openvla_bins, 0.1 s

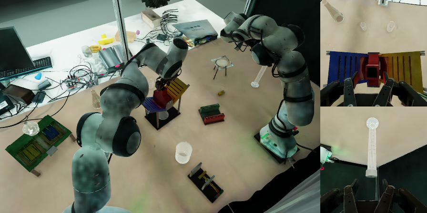R 697 -361 1353, 73 65 19, 49 -70 53, 61. L 20 -113 1152, -18 44 88, 76 -50 41, 63. Camera 1154, 0 -60 -80

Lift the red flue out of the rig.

128 128 128 128 128 128 178 127 129 130 128 128 128 179
